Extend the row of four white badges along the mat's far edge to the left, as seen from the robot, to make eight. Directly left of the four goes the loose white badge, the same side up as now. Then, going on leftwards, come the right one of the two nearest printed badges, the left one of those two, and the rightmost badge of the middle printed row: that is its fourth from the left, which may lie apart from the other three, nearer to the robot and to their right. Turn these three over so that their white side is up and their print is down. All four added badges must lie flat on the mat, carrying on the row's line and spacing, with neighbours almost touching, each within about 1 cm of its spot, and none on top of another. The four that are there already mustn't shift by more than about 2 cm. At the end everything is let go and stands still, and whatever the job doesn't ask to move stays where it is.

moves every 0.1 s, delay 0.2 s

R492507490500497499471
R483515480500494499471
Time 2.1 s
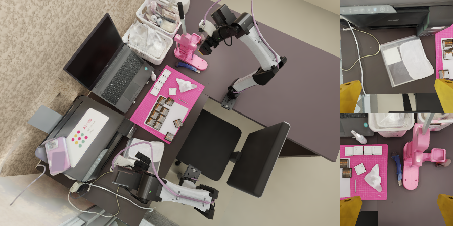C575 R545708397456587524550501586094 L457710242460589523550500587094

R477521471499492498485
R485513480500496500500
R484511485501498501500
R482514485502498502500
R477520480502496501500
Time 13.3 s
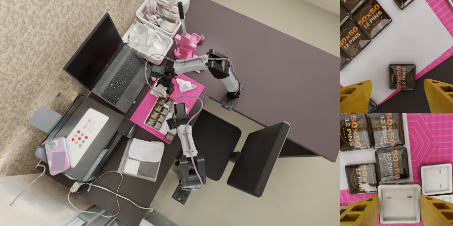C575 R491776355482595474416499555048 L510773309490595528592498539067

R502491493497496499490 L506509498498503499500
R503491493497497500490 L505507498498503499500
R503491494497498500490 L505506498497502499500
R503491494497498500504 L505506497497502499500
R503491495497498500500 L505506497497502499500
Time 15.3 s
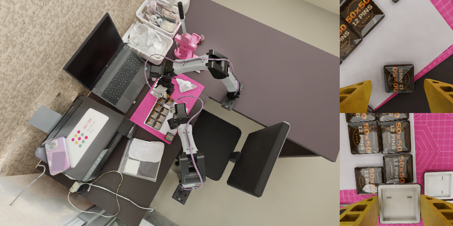C575 R491774352484594470414502551048 L511776309491596527593498537067

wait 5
R487501498
R473501495
R462504492
R463516489500501497490
R471526488500501493490 L502505501498499499500
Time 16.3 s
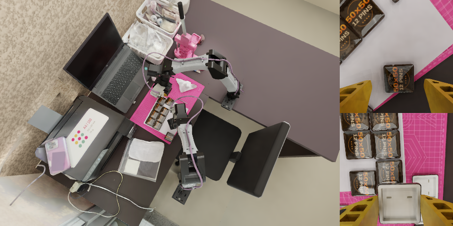C575 R482769352478593471413495550048 L511776309491596527593498537067

R476528490500502492490 L504508502497499499500
R485525494500502493504 L504507503
R492528496500503493500 L503504504499499500500
R496530497500503493490 L501501505500499500500
R493532497500502494490 L500501505
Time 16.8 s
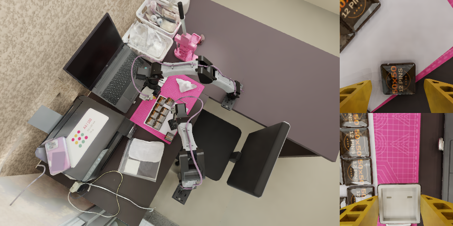C575 R470772348478593470413495549048 L512780308492597522593499536067

R493533496500502495490 L500502505500499500500
R497529497501502495504 L500499506
R502526498501502494500 L501500505500499499500
R502524500501502495490 L501501505
R503525501500502495490 L500503505499499500500
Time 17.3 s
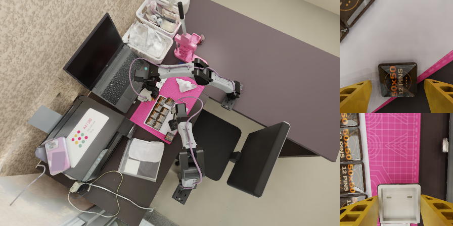C575 R467777348480593471413496549048 L513783307493598519593500537067

R503526501500502494490 L500501505
R504528502500502494490 L500502505500499500500
R505529502500502494490 L501501505500499500500
R505526502500502494490 L501501505
R505525501500502494490 L501501505
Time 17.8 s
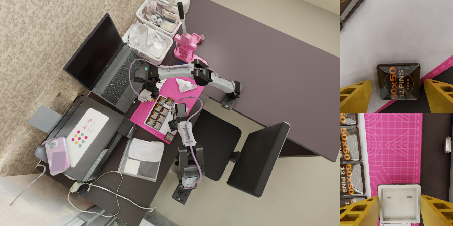C575 R467778348480594471413497549048 L513785307493598517593501537067

R505525501500502494490 L500501505
R504525501500502495490 L500501505
R504524501500501495490 L500501505
R504524501500501495490 L501501505
R505522501500501495490 L501501505
R503514501500501497490 L500501505
